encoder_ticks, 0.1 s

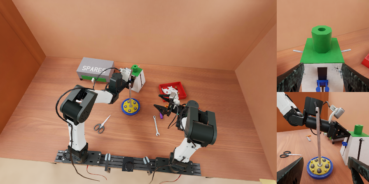R joints -11 99 22 80 -80 4, 307 -140 188, 37 93 1, 93 -37 -1, 69. L joints -24 112 56 40 2 2, 496 37 157, 88 -40 -27, -42 -91 -2, 57. Camera -132 -47 920, 55 3 -83, 9 -100 2
1929,3177,2300,2958,1142,2088,69,1777,3318,2685,2501,2068,2069,57

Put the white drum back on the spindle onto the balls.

1928,3177,2300,2956,1142,2088,70,1774,3314,2719,2516,2052,2048,58
